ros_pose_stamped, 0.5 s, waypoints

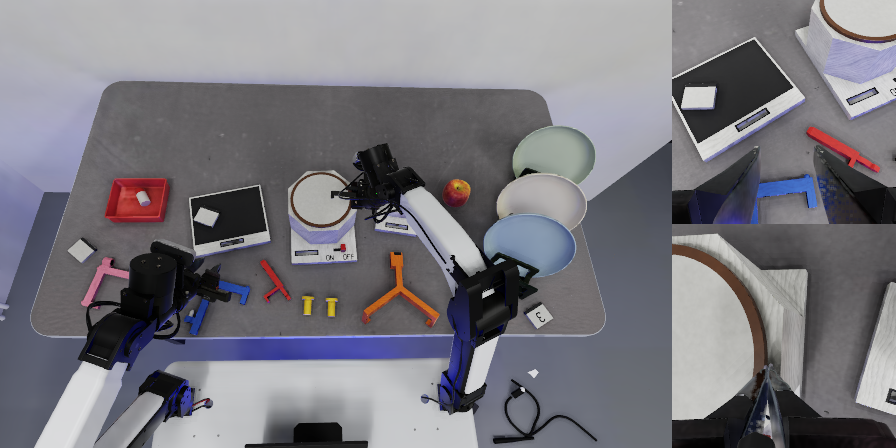R 434 -87 114, 34 29 -90, 9 -96 -28, 0. L 240 212 208, 66 -25 -70, -35 -94 0, 33. Camera -1 -6 942, 41 -4 -91, -2 -100 3
right_pose: {position: {x: 0.4342, y: -0.0872, z: 0.1142}, orientation: {x: -0.973, y: -0.022, z: -0.177, w: 0.146}}
right_gripper: {position: 0.0000}
left_pose: {position: {x: 0.2402, y: 0.2124, z: 0.2082}, orientation: {x: 0.909, y: -0.162, z: 0.378, w: 0.070}}
left_gripper: {position: 0.0329}

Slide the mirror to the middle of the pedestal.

right_pose: {position: {x: 0.4122, y: -0.1116, z: 0.1489}, orientation: {x: -0.970, y: -0.037, z: -0.198, w: 0.136}}
left_pose: {position: {x: 0.2742, y: 0.2396, z: 0.1693}, orientation: {x: 0.896, y: -0.160, z: 0.409, w: 0.073}}
left_gripper: {position: 0.0701}
